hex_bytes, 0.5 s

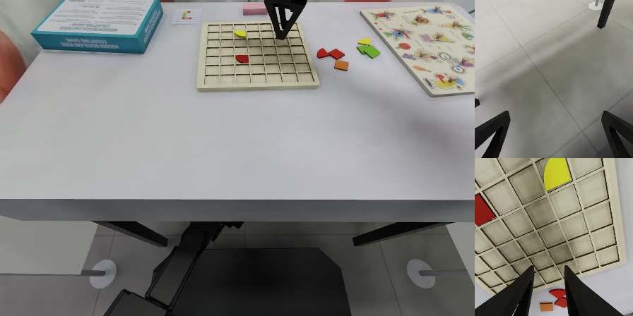R 88 230 419, 1 100 0, 38 -1 92, 33. L -20 651 227, 37 63 68, 83 12 -55, 99. Base. Camera 274, -1 87 49, 100 1 0

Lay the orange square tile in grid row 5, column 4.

53D78981A83182479CADA80080080080080080002D8008007FE
